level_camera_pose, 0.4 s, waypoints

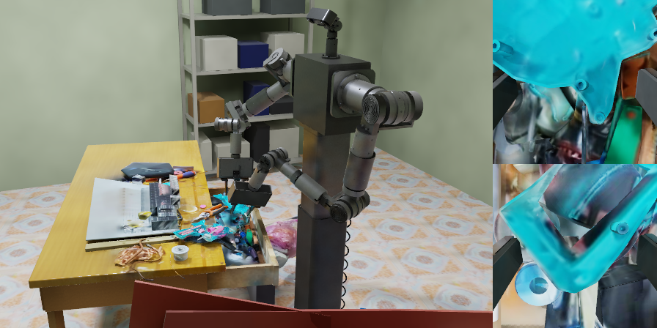R -53 878 2028, -4 97 -22, -97 -9 -25, 61. L -25 873 1834, -32 85 41, 94 24 25, 62. Camera 855, 0 34 94, 100 0 0
R487719757496597478403491475061 L494718708468585541594524525062

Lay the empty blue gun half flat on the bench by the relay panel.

R484703758496597477404490474061 L492702711467585541594524526062
